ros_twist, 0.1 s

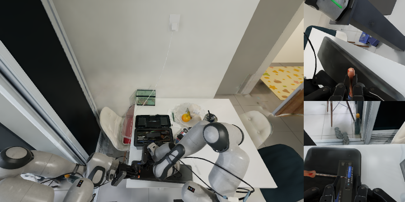R 304 13 45, 4 57 -82, 100 -7 0, 34. L 216 38 82, -12 -79 -61, -36 60 -71, 10. Camera -88 -31 1146, 69 -3 -73, -3 -100 2

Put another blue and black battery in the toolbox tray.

right_twist: {linear: {x: -0.018, y: -0.005, z: 0.002}, angular: {x: -0.05, y: 0.03, z: 0.01}}
right_gripper: {position: 0.000}
left_twist: {linear: {x: 0.000, y: 0.000, z: 0.000}, angular: {x: 0.00, y: 0.00, z: 0.00}}
left_gripper: {position: 0.000}
